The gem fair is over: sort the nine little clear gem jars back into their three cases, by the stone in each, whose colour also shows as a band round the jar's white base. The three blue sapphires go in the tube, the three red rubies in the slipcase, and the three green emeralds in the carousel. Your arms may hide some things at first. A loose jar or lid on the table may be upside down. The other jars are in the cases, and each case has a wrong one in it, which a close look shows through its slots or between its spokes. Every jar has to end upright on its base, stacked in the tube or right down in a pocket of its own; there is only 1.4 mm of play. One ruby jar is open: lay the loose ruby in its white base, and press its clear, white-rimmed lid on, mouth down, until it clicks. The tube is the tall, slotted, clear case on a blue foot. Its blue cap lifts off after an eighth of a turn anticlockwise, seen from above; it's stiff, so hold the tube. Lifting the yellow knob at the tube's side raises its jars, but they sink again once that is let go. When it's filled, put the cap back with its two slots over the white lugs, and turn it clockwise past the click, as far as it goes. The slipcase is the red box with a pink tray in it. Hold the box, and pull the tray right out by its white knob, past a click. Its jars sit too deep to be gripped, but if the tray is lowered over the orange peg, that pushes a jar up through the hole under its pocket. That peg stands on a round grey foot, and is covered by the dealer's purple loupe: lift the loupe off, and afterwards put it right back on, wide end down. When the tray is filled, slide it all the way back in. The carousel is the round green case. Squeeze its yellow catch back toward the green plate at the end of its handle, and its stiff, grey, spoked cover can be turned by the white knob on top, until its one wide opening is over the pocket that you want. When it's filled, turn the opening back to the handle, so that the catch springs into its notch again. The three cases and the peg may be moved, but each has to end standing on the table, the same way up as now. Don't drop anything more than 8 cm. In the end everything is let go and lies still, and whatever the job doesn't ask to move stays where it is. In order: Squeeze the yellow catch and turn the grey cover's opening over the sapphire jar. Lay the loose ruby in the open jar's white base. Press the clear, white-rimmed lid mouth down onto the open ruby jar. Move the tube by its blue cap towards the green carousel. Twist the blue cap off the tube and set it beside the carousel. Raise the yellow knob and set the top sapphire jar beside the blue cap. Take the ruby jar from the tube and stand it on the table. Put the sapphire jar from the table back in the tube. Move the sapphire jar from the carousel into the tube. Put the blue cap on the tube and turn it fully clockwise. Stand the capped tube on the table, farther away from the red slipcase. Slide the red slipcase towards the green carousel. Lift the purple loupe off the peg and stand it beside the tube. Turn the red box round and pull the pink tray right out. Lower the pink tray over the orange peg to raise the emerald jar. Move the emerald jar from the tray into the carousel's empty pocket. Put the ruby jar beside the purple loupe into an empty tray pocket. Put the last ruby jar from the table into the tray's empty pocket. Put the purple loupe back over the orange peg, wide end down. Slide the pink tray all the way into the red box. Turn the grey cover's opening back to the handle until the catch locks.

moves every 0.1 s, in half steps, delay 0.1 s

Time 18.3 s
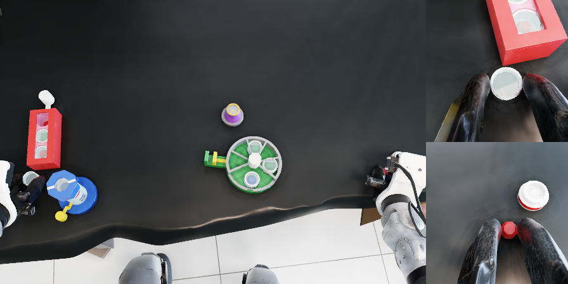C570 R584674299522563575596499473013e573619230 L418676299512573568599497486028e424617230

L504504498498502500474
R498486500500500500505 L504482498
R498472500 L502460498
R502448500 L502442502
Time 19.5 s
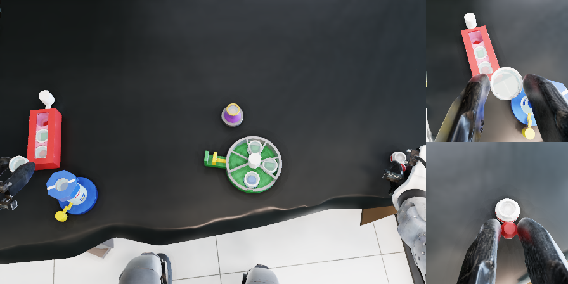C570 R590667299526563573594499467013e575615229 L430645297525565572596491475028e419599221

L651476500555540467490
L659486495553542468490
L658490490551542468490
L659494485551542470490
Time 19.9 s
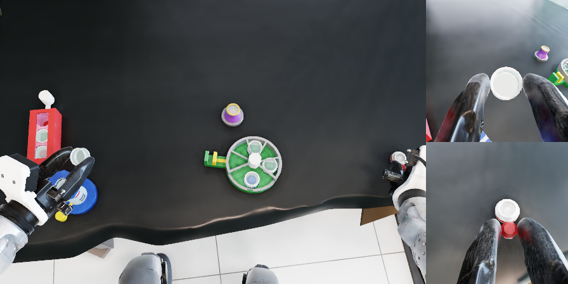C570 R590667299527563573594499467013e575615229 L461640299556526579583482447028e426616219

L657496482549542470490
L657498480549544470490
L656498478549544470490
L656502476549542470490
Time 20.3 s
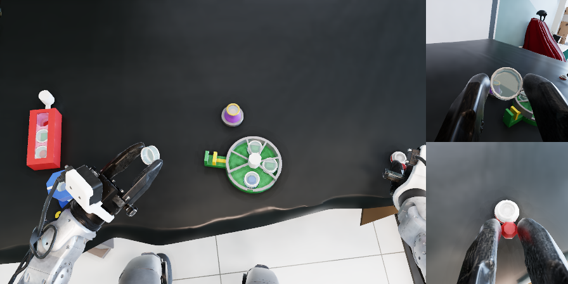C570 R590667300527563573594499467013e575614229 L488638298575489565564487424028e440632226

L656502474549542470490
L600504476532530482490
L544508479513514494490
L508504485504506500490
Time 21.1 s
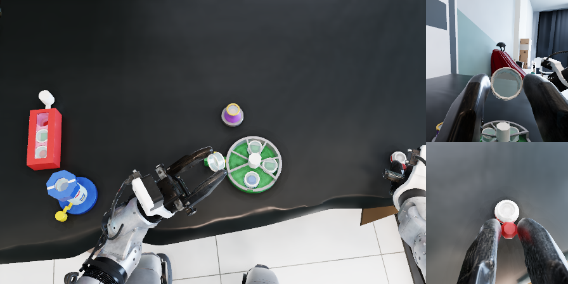C570 R590667300527563573594499467013e575614229 L507639295583468546548498412028e455638236

L504492498
L502496500
hold
hold
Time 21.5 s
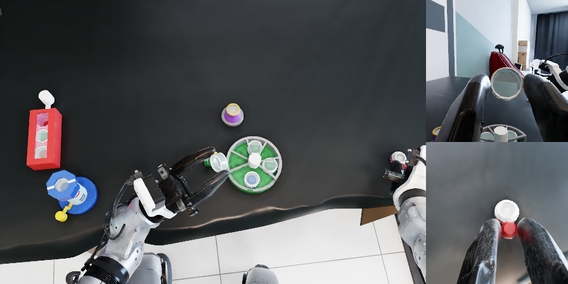C570 R590667300527563573594499467013e575615229 L508638294583467545547498412028e456638237

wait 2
R506502513
R511504525
R515508526
R514510518
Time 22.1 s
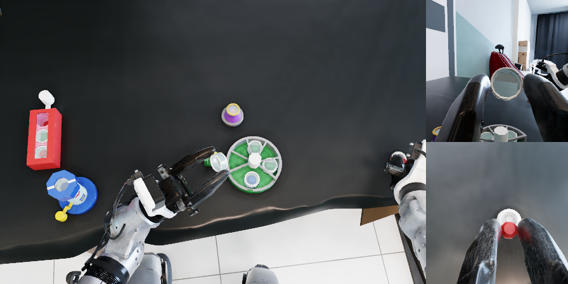C570 R591667303526562574594501466013e574615232 L508638294583467545547498412028e456638237

R512508515
R508506513
R505506507
R502504504
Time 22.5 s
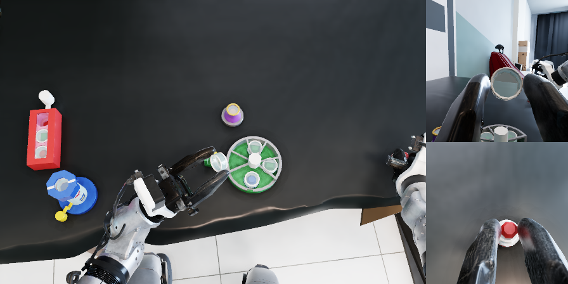C570 R592668306527563573594500466013e573616235 L508638294583467545547498412028e456638237

R500508502
R498510502
R498512504
R499510506
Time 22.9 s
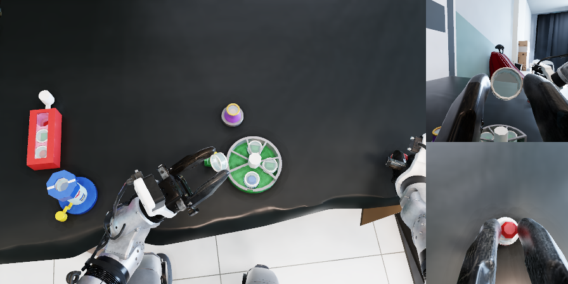C570 R593669305527563573594500466013e572617236 L508638294583467545547498412028e456638237

R498506504
R500502504
R498500504
hold
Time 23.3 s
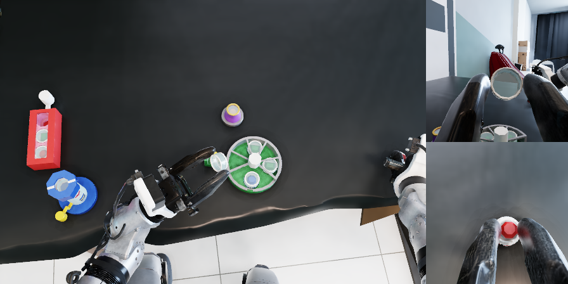C570 R593670305527563573594500466013e572618236 L508638294583467545547498412028e456638237

R496498504
R498498504
R498500504
hold
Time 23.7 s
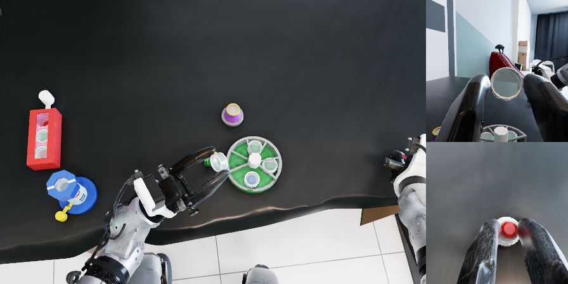C570 R592670306526563573594499466013e572618236 L508638294583467545547498412028e456638237

hold
hold
hold
R500500500500502500517
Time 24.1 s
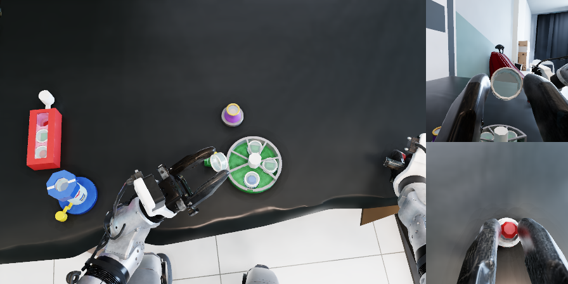C570 R592670306527563573594499467013e572618236 L508638294583467545547498412028e456638237

R500500500500502500517
R498498500500500502510
hold
hold
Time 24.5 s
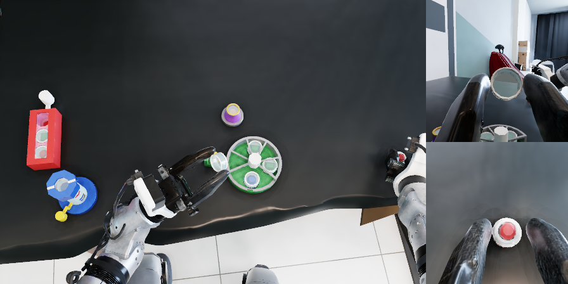C570 R592670306527563573594499467029e572618236 L508638294583467545547498412028e456638237

hold
R499478494
R497454488
R452456487495490523515
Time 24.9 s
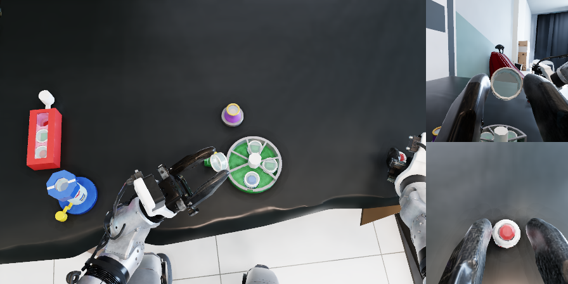C570 R593666305527563573594498467029e573616235 L508638294583467545547498412028e456638237

R407468493491476545515
R382478494489470562508
R382480490488470566500
R382476488490470566500
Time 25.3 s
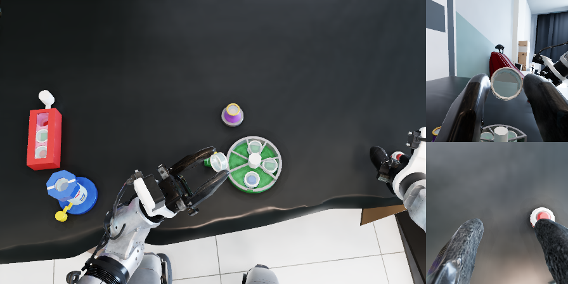C570 R577661303496571571595525480043e576611233 L508638294583467545547498412028e456638237

R384474487490472566500
R385472485492474567500
R390472487492476569500
R395472484494478569500
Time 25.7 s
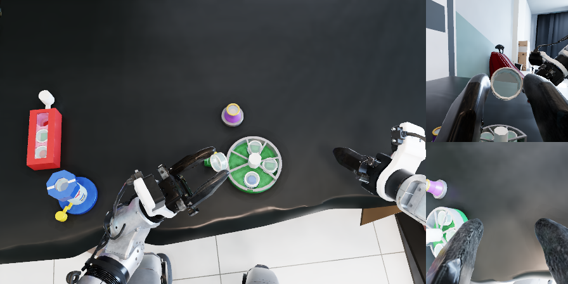C570 R558656301457565563580559493043e576611235 L508638294583467545547498412028e456638237

R397472484494478569500e480536516
R401474481494480569500e476544517
R410470484494484567500
R421472483494486565500
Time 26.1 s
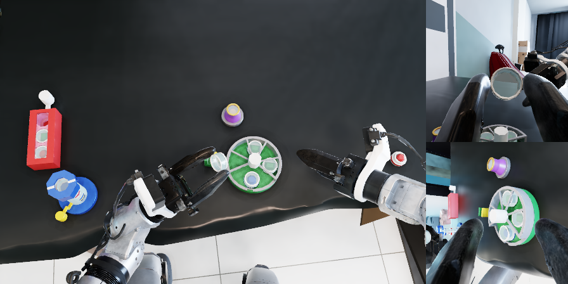C570 R541652299427542554549587499043e572616238 L508638294583467545547498412028e456638237

R420470483494484567500
R424470485494486569500
R428476484492488567500
R432476486492492569500e450540522
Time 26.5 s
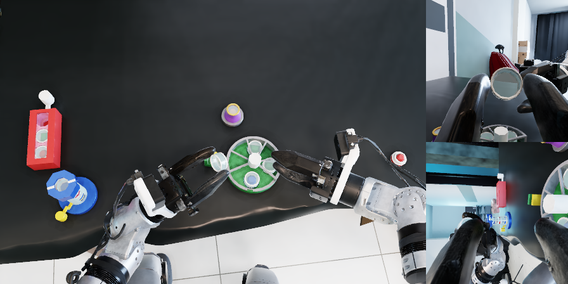C570 R528647297412508546509600499043e566622242 L508638294583467545547498412028e456638237

R438476487492492567500e447538526
R444474488492494567500
R450476490490494566500
R467488492493496543500
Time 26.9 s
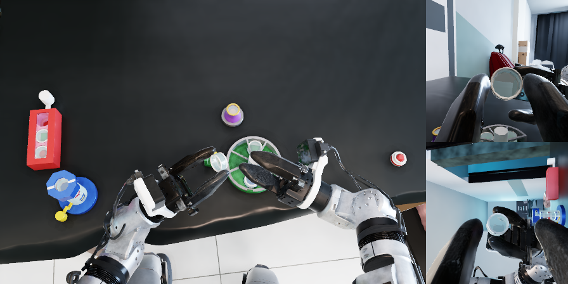C570 R518643295413476544472596496043e558627246 L508638294583467545547498412028e456638237

R487500495496498517500
R498504496
R494500497
R494500497
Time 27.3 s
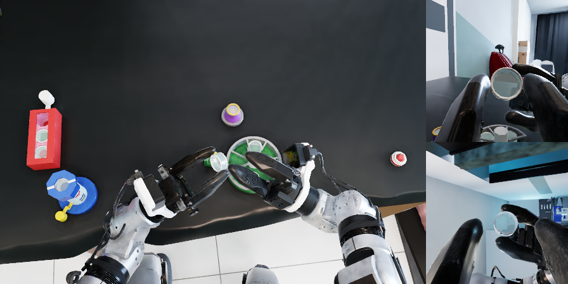C570 R516643295417466544460591494043e554629248 L508638294583467545547498412028e456638237

R494500497
R494500497
R496498498
hold
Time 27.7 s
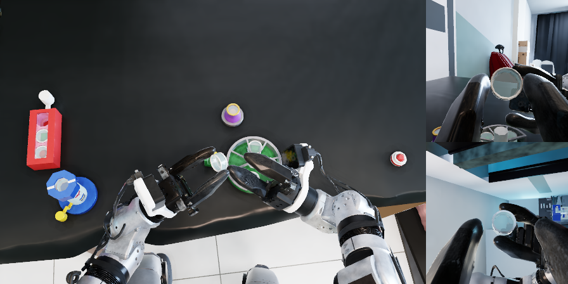C570 R515643294416466543460591493043e554629248 L508638294583467545547498412028e456638237

hold
hold
R482488504
R465478508498500502500
R468472506
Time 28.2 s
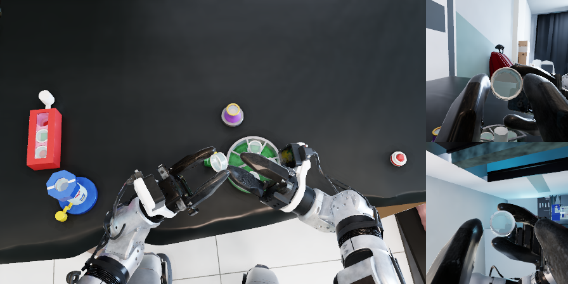C570 R512642295416467543461592493043e554630247 L508638294583467545547498412028e456638237

R478476501
R486484498
R483486496
R490490499
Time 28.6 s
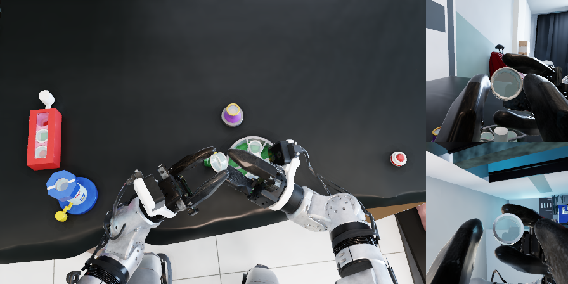C570 R508640295416467543460591492043e553632244 L508638294583467545547498412028e456638237

R498492500e491510491
R502496502500502500460e491508495
R500502498500500498460
R504500500500500500472
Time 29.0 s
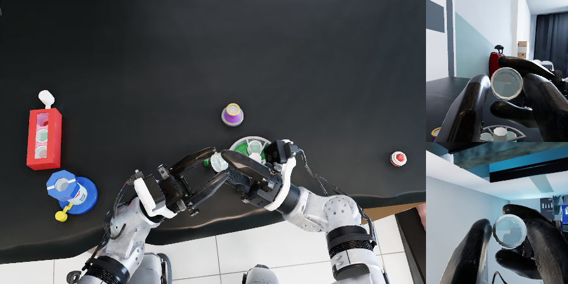C570 R508639295417466544459591492027e552633243 L508638294583467544546498411028e456638237

R502500500500500500474
R502500500500500500474
R502500500500500500474
hold
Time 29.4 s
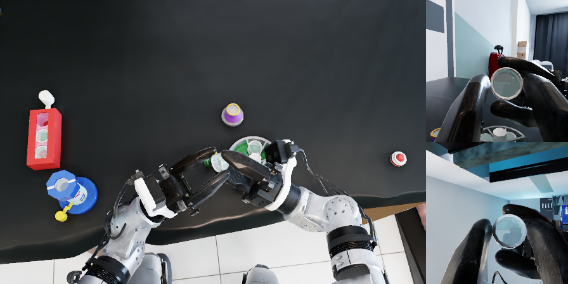C570 R508639295417466544459591493027e552633243 L508638294583467544546498411028e456638237

hold
hold
hold
L498500500500498500518
L498500500500498500518
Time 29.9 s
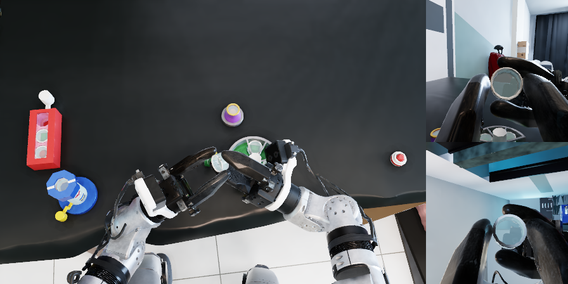C570 R508639295417466544459591493027e552633243 L508638294583467544546498411030e456638237

L498500500500500500514
R496502498 L504498496
R496502498 L504498498
L502498498
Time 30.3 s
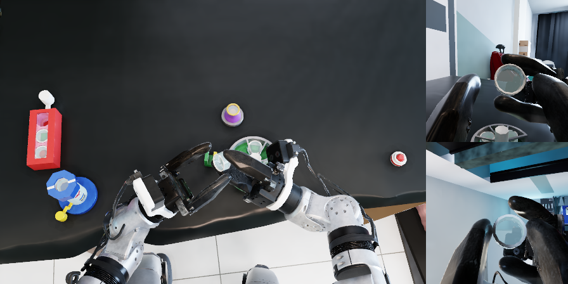C570 R508638295417466544459591493027e552633243 L507638294583467545547498412044e456638236

hold
L480494488
L459488477
L417490478486488514522
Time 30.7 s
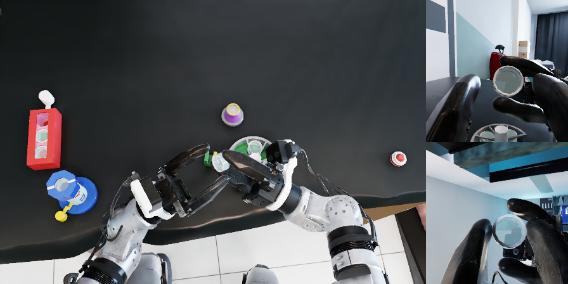C570 R508639295417466544459591493027e552633243 L505638293583467545547498412044e453637234

L386492487471474528522
L368492493464466536511
L369486497464466534500
L363488500464464534500
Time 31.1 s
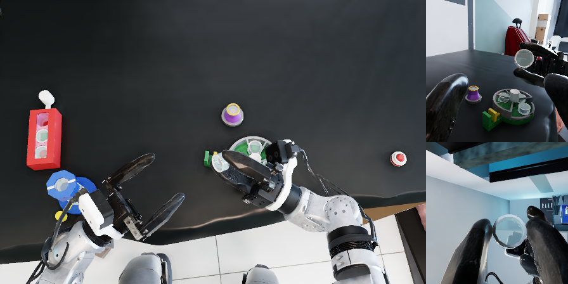C570 R508639295417466544459591493027e552633243 L482640289578497562562493422066e434626220

L359490502464462536500
R534512502501504476490 L359502502466462536500
R569526504502508451490 L360512504468464536500
R589526506503510437490e551480472 L362536504470466536500
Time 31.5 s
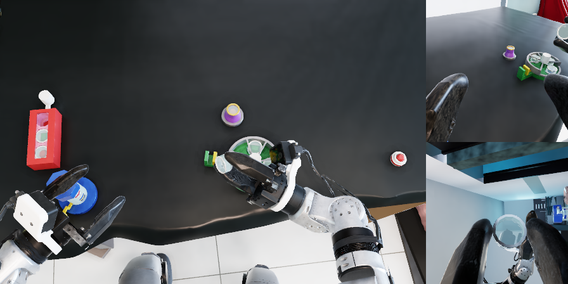C570 R514642295414479546473596493027e555632241 L458642287561530573578492438066e424609213

R587522506503510437490e543480475 L362554504472466536500
R591524507502512435490 L404542503483476524500
R595530507502512431490 L446520502492486515500
R593528507502514431490 L476502503497494506500
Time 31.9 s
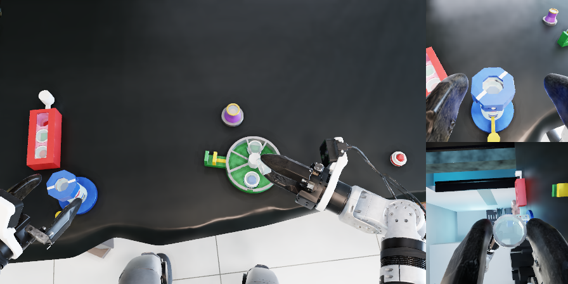C570 R529647295415515551513599493027e564628236 L443649287546546576586496450066e422604213

R594526509502516433490 L482500502499496506500
R594524511504520435490 L484498502
R596522513504520435490 L484498502
R600522512504522433490 L488500501
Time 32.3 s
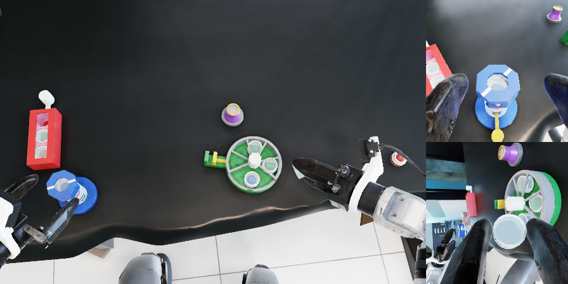C570 R544652295433547557551586489027e569624232 L441649287545547576587497451066e422604213

R604524514504524431490 L492500501
R606524512506524431490e504500479
R606522514506524431490e500502482
R612520513506528429490
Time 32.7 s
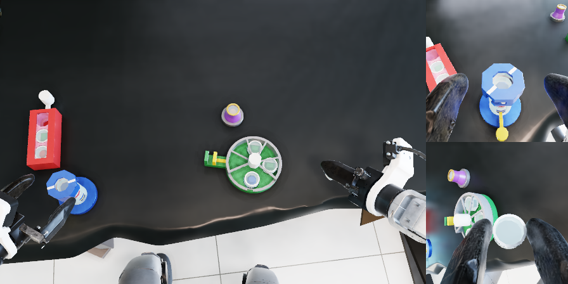C570 R559658296463567564578560482027e571623228 L440649287544548576587498451066e422603213

R616520511508530429490
R616520511510530428490
R612518511510530430490
R612518511510530430490
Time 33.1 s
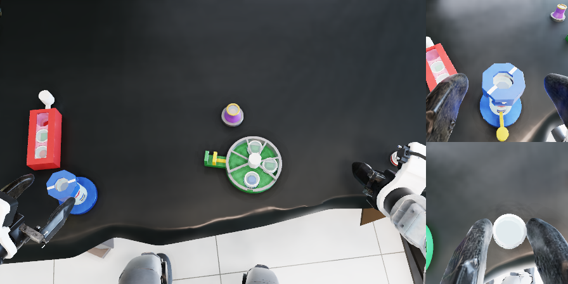C570 R573663297498573569591531470027e570624225 L440649287543548576587498451066e422603213

R618518508512530428490
R585510502508520451490
R550500498503510473490
R524492499501504488490
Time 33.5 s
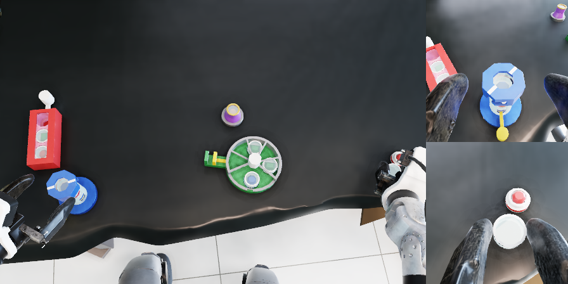C570 R586667298530565570591503459027e567627225 L440649287543548576587498451066e422603213

R518494498499502492490
R516492500501502494490
R514492500501502494490
R514492500
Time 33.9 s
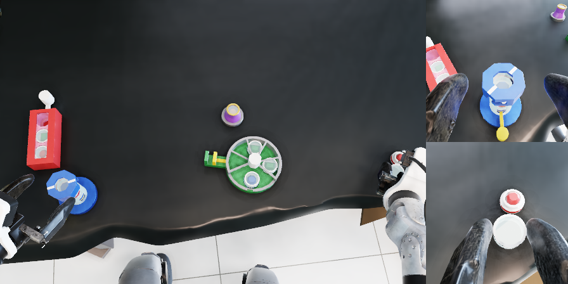C570 R587668298532564570591501458027e567627225 L440649287543548576587498451066e422603213

R508494501
R506496501
R504498502
hold
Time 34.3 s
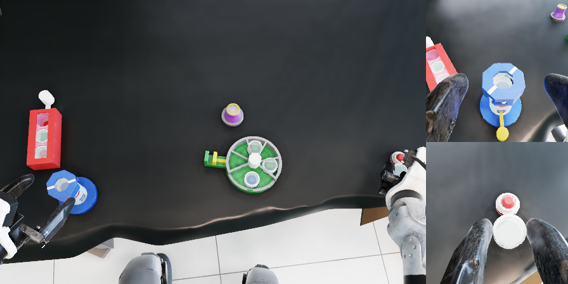C570 R588667298533564570591500457027e567627225 L440649287543548576587498451066e422603213

hold
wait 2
R508500515
R516502530500502500490
R518510536
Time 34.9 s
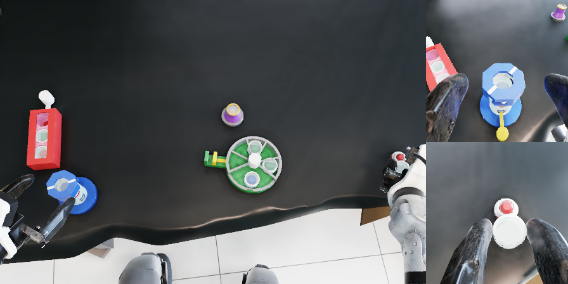C570 R590666302534562570590500457027e567627228 L440649287543548576587498451066e422603213

R515516528498502500490
R511516521
R503512510
R498510502
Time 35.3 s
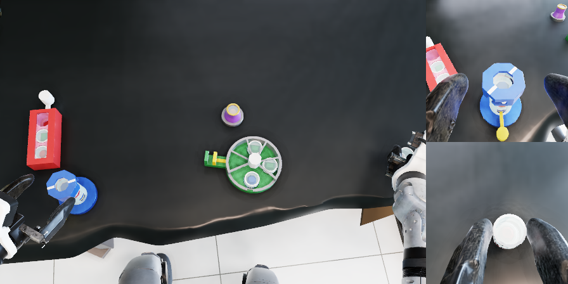C570 R593667306535563570590499455027e567626234 L440649287543548576587498451066e422603213

R494510501
R494512501
R494514501
R494512503
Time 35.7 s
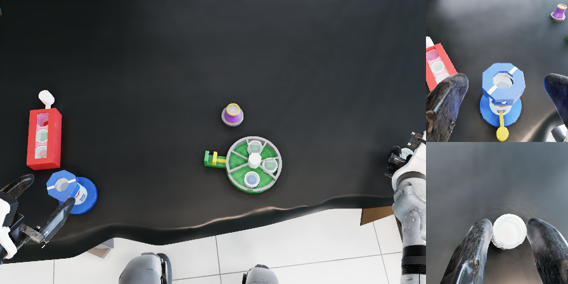C570 R593669306535563569590499455027e566626235 L440649287543548576587498451066e422603213

R492512501
R492512501
R492514501
R494518497
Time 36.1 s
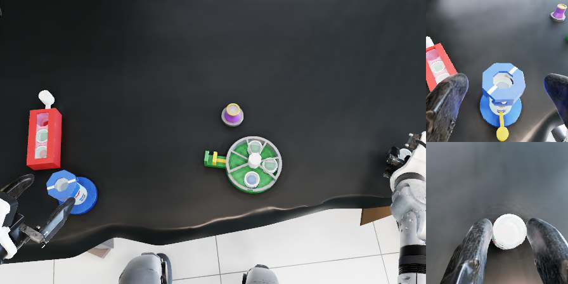C570 R593670306535562570590500456027e566627235 L440649287543548576587498451066e422603213

R493518495
R491518495
R489518495
R491516495
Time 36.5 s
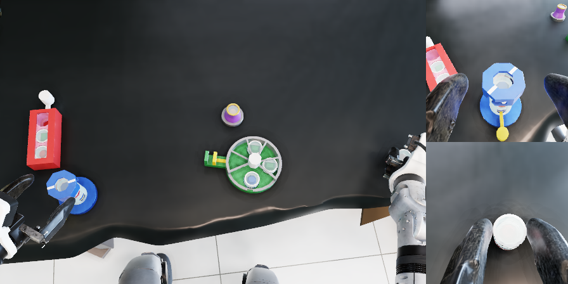C570 R593671306535562570589499455027e565627235 L440649287543548576587498451066e422603213

R491512495
R491512495
R491512495
R491512495
R491512495
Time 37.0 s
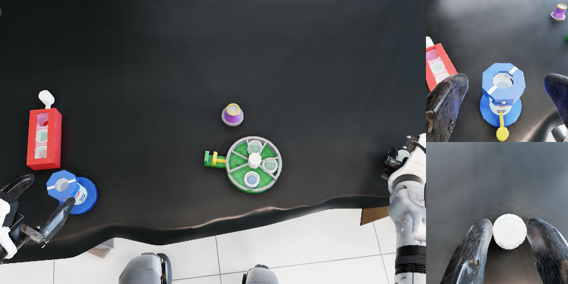C570 R593671306535561571590499456027e565627235 L440649287543548576587498451066e422603213

R491510495
R493510495
R494510497
R493510495
R496504496
R496500500
R496496500
R500490502
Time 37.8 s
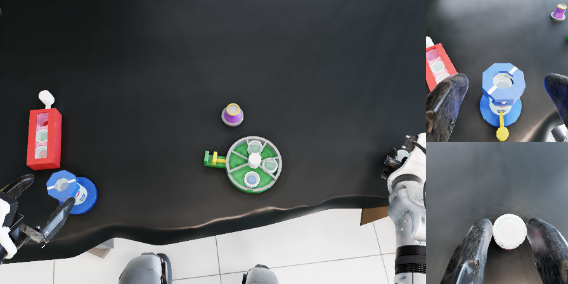C570 R593671306535562570590499456027e565627235 L440649287543548576587498451066e422603213

R500488502
R500486502
R502482504
R505478505
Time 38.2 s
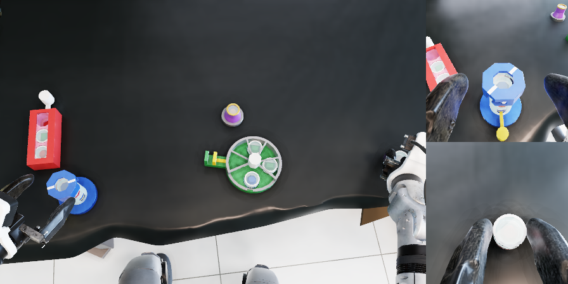C570 R591671305533565569590499457027e566626235 L440649287543548576587498451066e422603213

R507468507
R509456509506504497490
R502460498506504497490
R497472490506502499490
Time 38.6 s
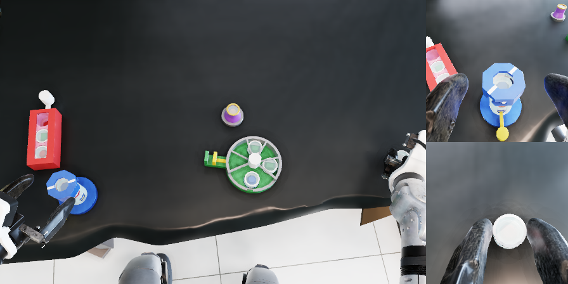C570 R591668304534565568590498457027e567626233 L440649287543548576587498451066e422603213

R495476489508502499490
R502474500510502499490
R502474502508502499490
R502476500508502499490
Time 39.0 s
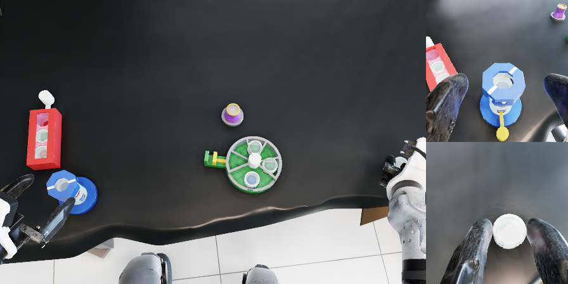C570 R589668301534565568590498457027e567627229 L440649287543548576587498451066e422603213

R502478496508502499490
R502478496508502499490
R502476498508502499490
R504478502508504497490
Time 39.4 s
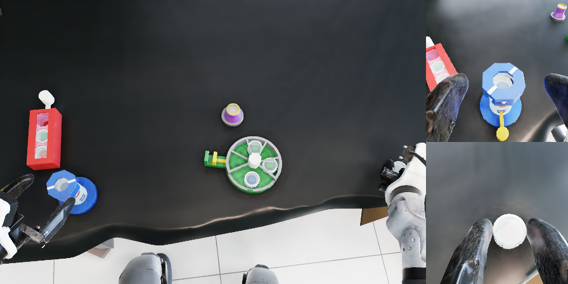C570 R588668299533565568590499457027e567627227 L440649287543548576587498451066e422603213

R507478505506504497490
R509480509506502499490
R507482509506502499490
R509480509508502499490
